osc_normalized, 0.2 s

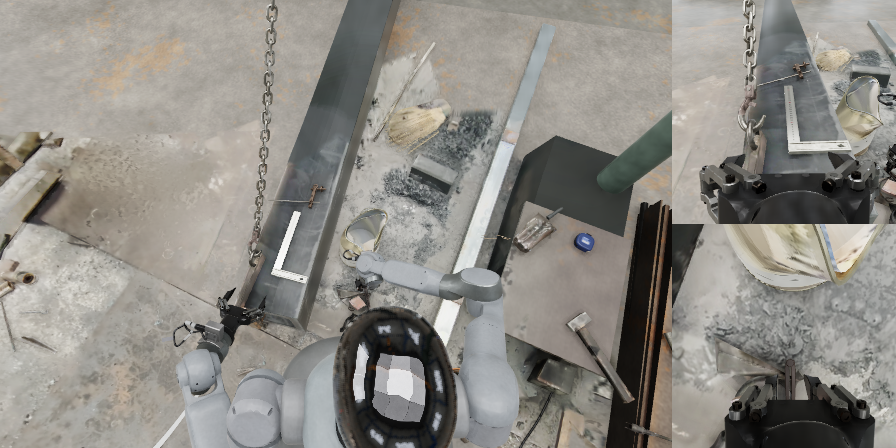R 402 -36 71, 1 0 -100, 18 -98 0, 30. L 303 337 404, 79 -21 -58, -27 -96 -1, 97. Camera 19 57 1546, 41 2 -91, 1 -100 -2

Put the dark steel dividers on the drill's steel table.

[0.000, 0.000, -0.037, 0.000, -0.002, 0.000, 0.40, 0.000, 0.000, 0.000, 0.000, 0.000, 0.000, -1.00]
